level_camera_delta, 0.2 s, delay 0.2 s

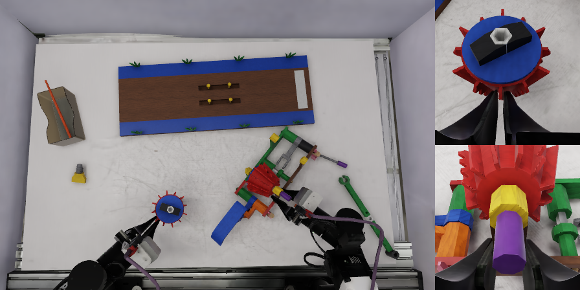R 174 761 -35, -73 36 58, 63 3 78, 22. L -144 675 -95, 65 43 63, 64 15 -75, 3. Camera 841, 1 99 13, 100 -1 0

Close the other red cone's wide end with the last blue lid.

R500477493494499499478 L500500500500500500497
